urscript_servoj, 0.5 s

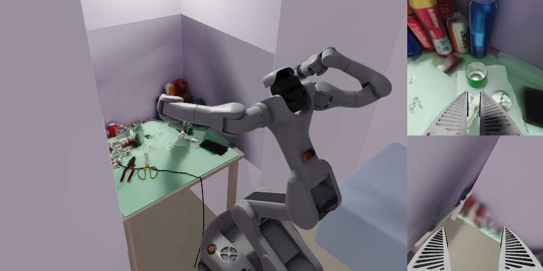R joints -124 -54 127 -161 125 -72 -20, 330 -323 369, 78 1 -62, 34 -84 42, 119. L joints -40 32 115 -72 -77 27 -23, 655 27 52, 28 -50 -82, -87 -49 0, 25. Camera -798 1073 1244, 64 -53 -56, -64 -77 0
servoj([-2.1698, -0.9366, 2.2116, -2.8085, 2.1733, -1.2519, -0.3535]) # right
rq_move(2) # right
servoj([-0.6925, 0.5633, 2.0134, -1.2607, -1.3436, 0.4692, -0.4080]) # left
rq_move(201) # left

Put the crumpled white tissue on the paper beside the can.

servoj([-0.6549, 0.5379, 2.0120, -1.2141, -1.3444, 0.4460, -0.4016]) # left
rq_move(214) # left
